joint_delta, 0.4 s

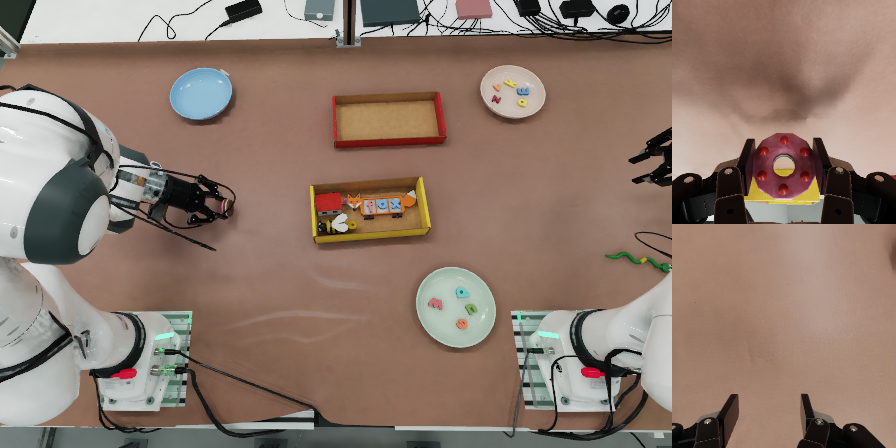R joints 58 -77 -88 -135 -58 103 -71, 396 -712 142, 2 39 -92, 98 -18 -5, 56. L joints 112 -26 -120 -152 -90 116 -21, 350 356 36, -3 -67 -74, 100 -3 -2, 47. Camera -12 26 938, 33 2 -94, -1 -100 -2

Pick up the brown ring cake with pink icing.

R296481519469533444361501 L501472501507474484518460
